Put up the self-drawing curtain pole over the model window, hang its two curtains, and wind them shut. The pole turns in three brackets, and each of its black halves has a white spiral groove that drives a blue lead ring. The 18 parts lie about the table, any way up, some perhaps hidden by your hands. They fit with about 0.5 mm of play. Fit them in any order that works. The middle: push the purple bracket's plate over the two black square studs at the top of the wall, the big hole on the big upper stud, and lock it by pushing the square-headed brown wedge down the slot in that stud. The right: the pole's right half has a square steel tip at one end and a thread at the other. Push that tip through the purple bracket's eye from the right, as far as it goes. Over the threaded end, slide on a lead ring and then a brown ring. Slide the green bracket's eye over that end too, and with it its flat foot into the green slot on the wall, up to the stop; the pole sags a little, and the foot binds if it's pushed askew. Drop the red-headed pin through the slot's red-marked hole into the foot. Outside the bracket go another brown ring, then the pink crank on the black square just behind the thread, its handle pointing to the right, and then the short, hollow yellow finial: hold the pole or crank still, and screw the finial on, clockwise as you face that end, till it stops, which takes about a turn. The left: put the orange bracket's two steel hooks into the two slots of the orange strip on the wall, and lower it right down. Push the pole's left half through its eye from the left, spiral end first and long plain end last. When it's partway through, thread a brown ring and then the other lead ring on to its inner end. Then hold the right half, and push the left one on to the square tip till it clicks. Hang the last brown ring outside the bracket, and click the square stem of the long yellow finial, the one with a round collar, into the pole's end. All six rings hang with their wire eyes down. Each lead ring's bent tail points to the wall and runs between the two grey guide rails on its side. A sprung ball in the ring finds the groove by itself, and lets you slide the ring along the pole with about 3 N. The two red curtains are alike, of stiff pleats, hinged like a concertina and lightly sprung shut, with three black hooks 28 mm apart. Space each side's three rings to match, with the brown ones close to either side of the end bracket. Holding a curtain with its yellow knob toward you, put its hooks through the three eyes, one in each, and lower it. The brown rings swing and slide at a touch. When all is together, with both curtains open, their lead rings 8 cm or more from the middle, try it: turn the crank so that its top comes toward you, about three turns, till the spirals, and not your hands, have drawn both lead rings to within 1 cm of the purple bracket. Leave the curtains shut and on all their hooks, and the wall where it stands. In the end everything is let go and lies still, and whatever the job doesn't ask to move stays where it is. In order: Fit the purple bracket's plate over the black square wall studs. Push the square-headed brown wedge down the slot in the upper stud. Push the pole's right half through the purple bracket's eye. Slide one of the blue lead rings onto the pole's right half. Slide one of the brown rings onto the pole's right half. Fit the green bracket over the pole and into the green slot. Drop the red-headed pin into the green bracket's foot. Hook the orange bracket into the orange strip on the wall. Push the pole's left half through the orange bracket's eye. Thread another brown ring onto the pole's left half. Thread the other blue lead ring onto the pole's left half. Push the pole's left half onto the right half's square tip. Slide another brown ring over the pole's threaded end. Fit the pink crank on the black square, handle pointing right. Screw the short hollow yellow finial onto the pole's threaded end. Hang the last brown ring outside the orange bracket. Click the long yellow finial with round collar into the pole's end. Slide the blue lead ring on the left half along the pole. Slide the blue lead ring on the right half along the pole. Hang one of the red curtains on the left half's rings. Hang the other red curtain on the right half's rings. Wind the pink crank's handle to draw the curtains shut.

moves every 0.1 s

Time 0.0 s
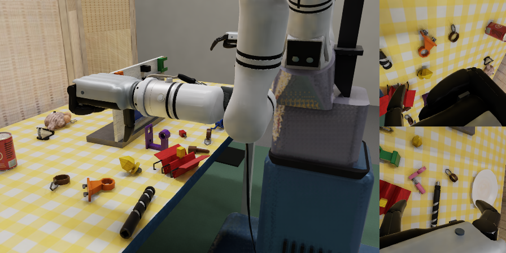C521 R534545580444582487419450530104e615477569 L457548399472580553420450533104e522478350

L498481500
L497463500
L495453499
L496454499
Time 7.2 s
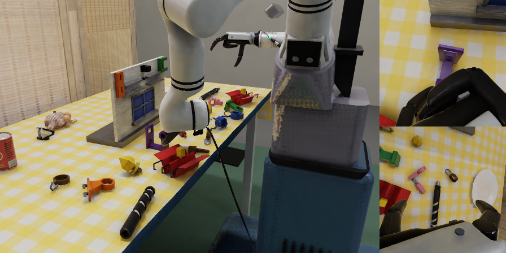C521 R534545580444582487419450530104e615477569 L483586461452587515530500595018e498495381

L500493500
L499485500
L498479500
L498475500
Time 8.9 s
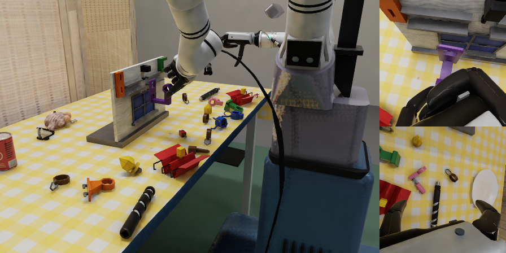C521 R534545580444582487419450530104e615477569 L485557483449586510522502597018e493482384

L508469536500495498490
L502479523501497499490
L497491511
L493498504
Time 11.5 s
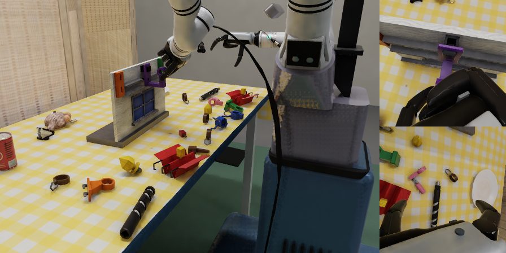C521 R534545580444582487419450530104e615477569 L479549495450586508519502598018e489474396

L493500503
L496500502
L497500502
L496500502
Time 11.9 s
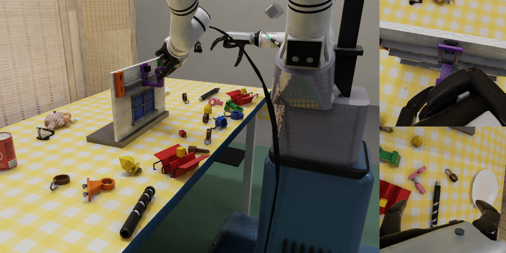C521 R534545580444582487419450530104e615477569 L478549496450586508519502598018e489474396

L494500502
L493499502
L496500501
L498500500
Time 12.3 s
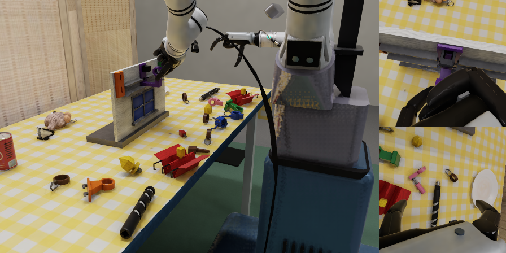C521 R534545580444582487419450530104e615477569 L476549496450586508519502598018e489474396

hold
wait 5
L499500500500500500514
L500500500500500500507
L501499500500500500517
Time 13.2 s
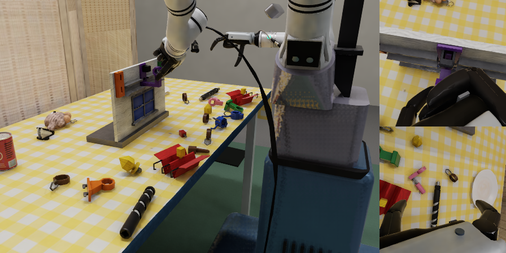C521 R534545580444582487419450530104e615477569 L476549496450586509519501598020e489474396

L501497500500500500516
L502498500499500500509
L503500500
L507497498
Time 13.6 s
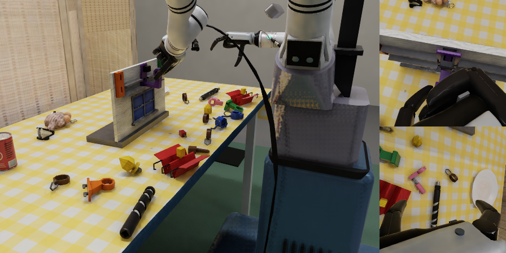C521 R534545580444582487419450530104e615477569 L476548496450586508519502598028e489472397

L511493497
L518485496
L523480494
L516487496
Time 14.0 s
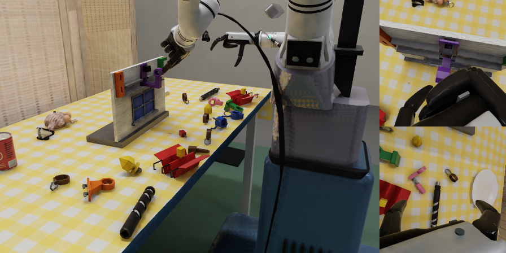C521 R534545580444582487419450530104e615477569 L483542495450586508519502598028e489467398

L506497498
L501501499
L502501500
L502501500
L502501499
L502501499
L502501500
L502502500
L502502499
L502502499
L502501500
L502501500
L507510493500501491500
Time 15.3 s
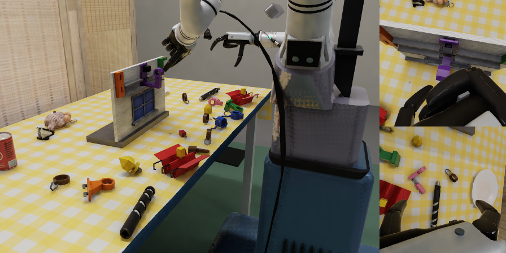C521 R534545580444582487419450530104e615477569 L484542494452588509519501598028e489466397

L512518486500501483500
L509523477499497483500
L509524474498495485500
L508517482498496489500
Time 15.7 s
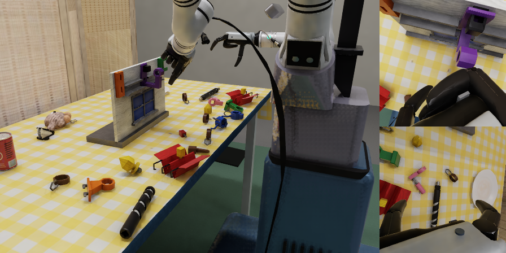C521 R534545580444582487419450530104e615477569 L487550486473596506514498599028e491472386

L508517483499495491500
L510520478500493489500
L512523476499493489500
L512523478500493490500
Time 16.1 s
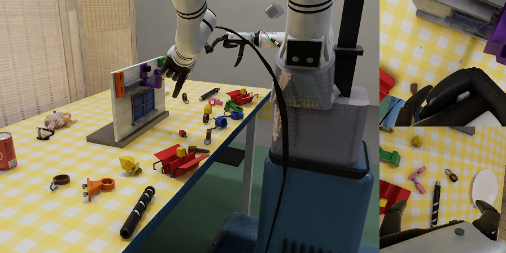C521 R534545580444582487419450530104e615477569 L490558478486599503504497600028e495477379

L512524477501493489500
L512526476500492489500
L512526476500492490500
L514526477500492489500
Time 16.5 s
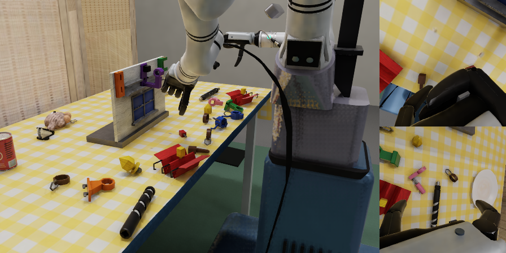C521 R534545580444582487419450530104e615477569 L494568468501600503492497600028e502486369

L512525479500493490500
L508515487501496494500
L507512489500497495500
L508512490500496494500
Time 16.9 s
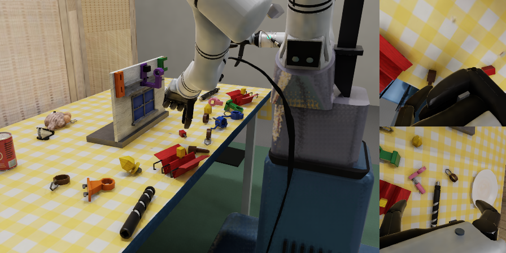C521 R534545580444582487419450530104e615477569 L497575462510599504484498599028e510493363

L508513490500497495500
L507510492500498496500
L505508494500498496500
L504506495500498497500
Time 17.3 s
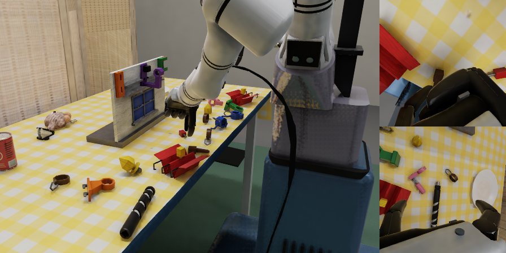C521 R534545580444582487419450530104e615477569 L499578458515599505481499598028e516497360

L504506495500499498500
L505506496500499497500e518512494
L505506496500499497500
L506505497501498496500
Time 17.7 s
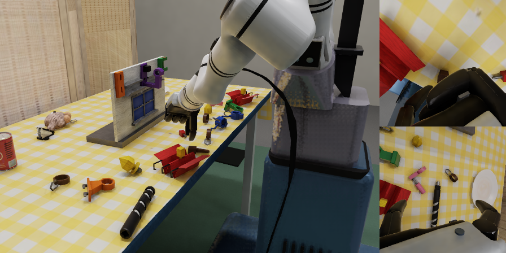C521 R534545580444582487419450530104e615477569 L500581456518598505479499598028e522500358

L504503498
L503501500
hold
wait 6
L502508501
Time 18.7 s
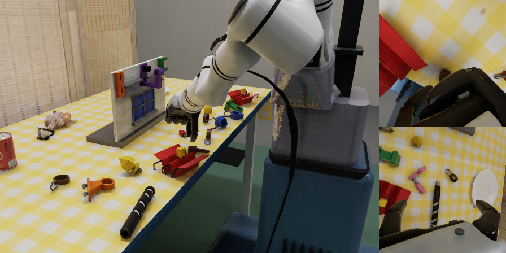C521 R534545580444582487419450530104e615477569 L501582456519598505479499598028e525503358

L503516501
L504519501
L504517502
L504513501
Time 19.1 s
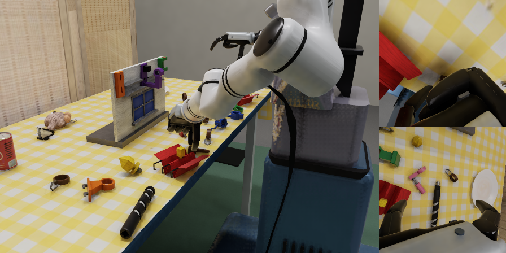C521 R534545580444582487419450530104e615477569 L502588457518598505479499598028e534511360

L503510501
L502507500501500499489
L501505500501500499489
L501503500500499498477
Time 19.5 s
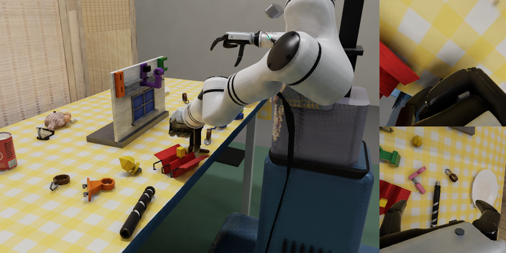C521 R534545580444582487419450530104e615477569 L503591457519598505479499598020e538515361

L500501500500499499481
L499500499500500500488
L500500499500500500489
L500501499500499500489
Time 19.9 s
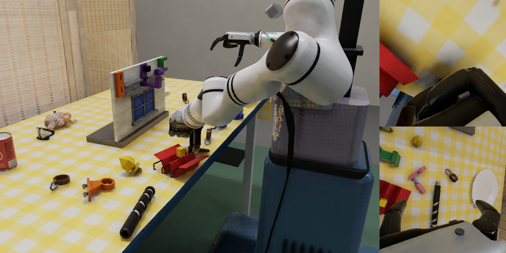C521 R534545580444582487419450530104e615477569 L503591457519598505479499598017e537515361

L500497499
L500493500
L499486499
L499481499
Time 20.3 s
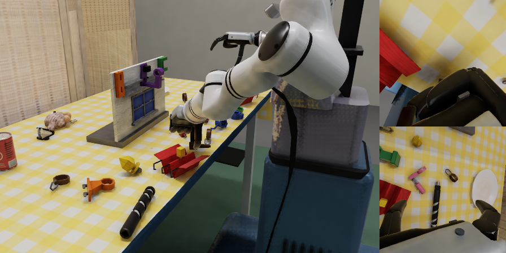C521 R534545580444582487419450530104e615477569 L503587457521598506478498597017e533510359

L497478498
L497477497
L497486497
L498496497
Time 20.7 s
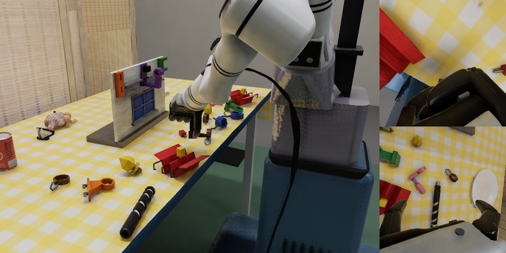C521 R534545580444582487419450530104e615477569 L503580457519598506479498598017e521500358

hold
hold
hold
L486496504501499507490
L473491509503498515490
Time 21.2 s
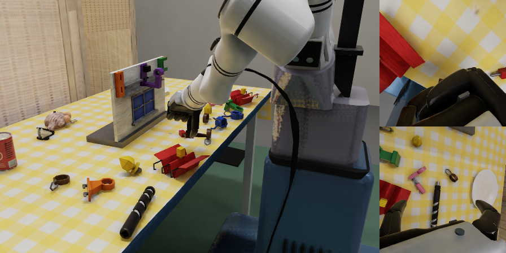C521 R534545580444582487419450530104e615477569 L499579458512599507478496598017e521500358

L480492508503498511490
L481492507502498511490e499505504
L472489509502497517490e498508506
L481492508502498511490
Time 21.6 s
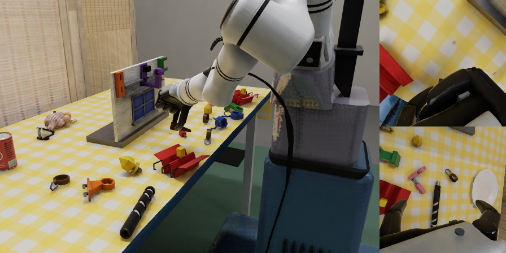C521 R534545580444582487419450530104e615477569 L490575461492599510477489597017e522503360

L483492508502498510490
L475487510502497516490
L472482513502496519490
L474482513502495518490
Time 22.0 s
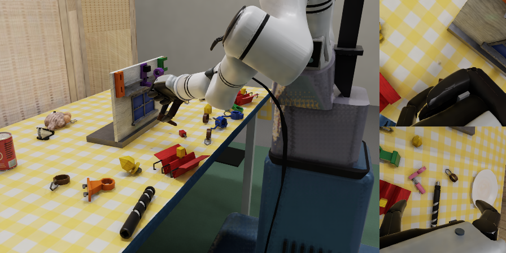C521 R534545580444582487419450530104e615477569 L480569465469594511477481595017e523508363

L476480513502495517490
L477477513501496519490
L480474514500496519490
L482473514500497518490e497512516
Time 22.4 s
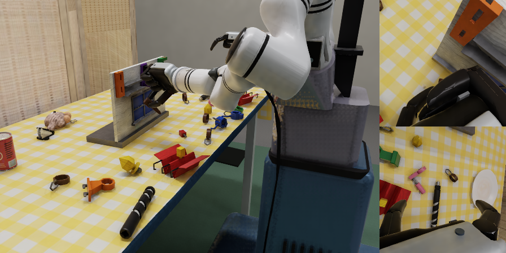C521 R534545580444582487419450530104e615477569 L471560470444582508478475594017e524515368

L486471515501498517490e494509516
L488470515499499519490
L493468517500501519490
L495467518500503519490
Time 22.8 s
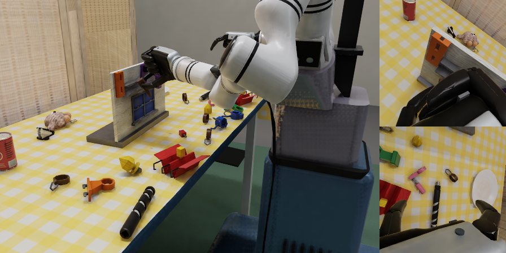C521 R534545580444582487419450530104e615477569 L467547476424564508485470594017e522517374

L496467519500505519490
L497467520500508518490
L498468520499510517490
L498469520499511516490
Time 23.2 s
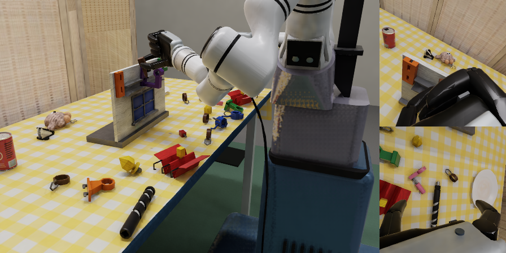C521 R534545580444582487419450530104e615477569 L466534485412544519505469595017e514514377

L498472521498512515490
L498474522497513515490
L498481521496512513490
L499487518496509511490
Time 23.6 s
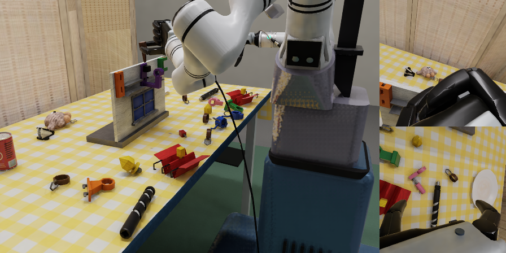C521 R534545580444582487419450530104e615477569 L466525494410529533526475593017e504505381

L499492514497507509490
L499494511498506506490
L499499508498504505490
L499503506498503504490
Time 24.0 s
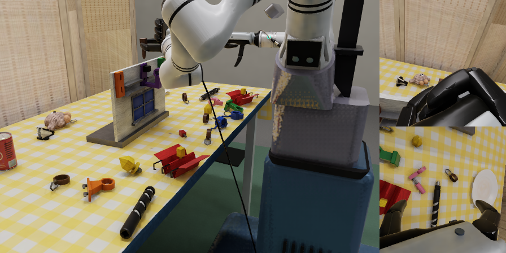C521 R534545580444582487419450530104e615477569 L466524498411523539535480592017e500501385

L500506505499502502490
L500505505499502502490
L501505505499502502490
L500504504499502503490
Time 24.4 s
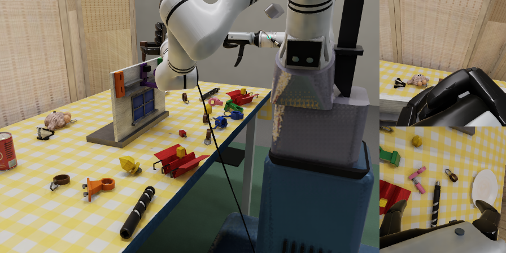C521 R534545580444582487419450530104e615477569 L466526499411521541538483591017e499501387

L500503503
hold
hold
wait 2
L502502500
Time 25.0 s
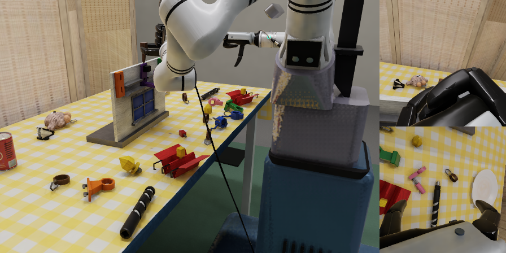C521 R534545580444582487419450530104e615477569 L466527500411520542539484591016e499501388

L504504499500502500490
L503506499
L500506499
L500507500
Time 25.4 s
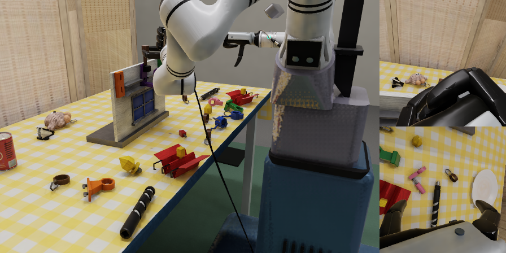C521 R534545580444582487419450530104e615477569 L467529500412520543540484590016e499502389

L500507501
L500504500
hold
hold
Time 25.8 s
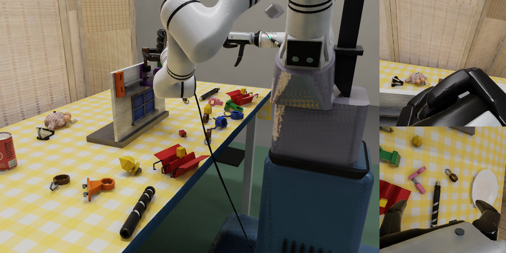C521 R534545580444582487419450530104e615477569 L467530500412520543540484590016e499503389

hold
L499503500
L499505500
L499507501
L499507501
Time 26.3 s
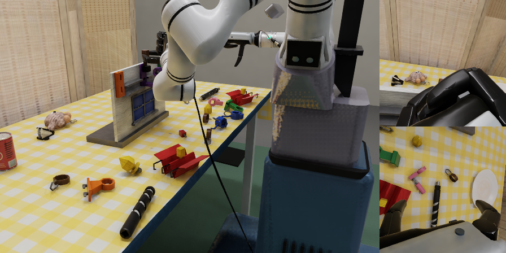C521 R534545580444582487419450530104e615477569 L467532500412520543540484590016e499504390

L499507500
L499507500
L499507501
L499507501
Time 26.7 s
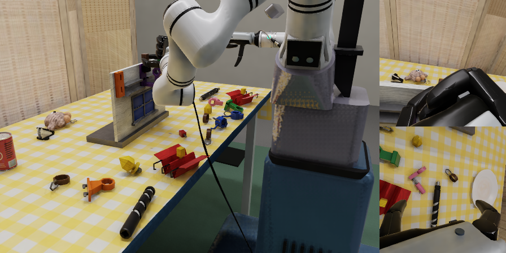C521 R534545580444582487419450530104e615477569 L466535500412520543540484590016e500505392

L499506500
L500504500
L500504500
L499504500
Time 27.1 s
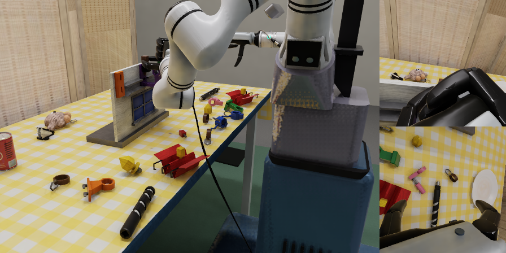C521 R534545580444582487419450530104e615477569 L466537500412520543540483590016e500506393

L500503501
L500503501
L500502500
L500502500
L500502500
L500502500
L500502500
L500502500
L500502500
L500502500
L500502500
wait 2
L500501500500500500514
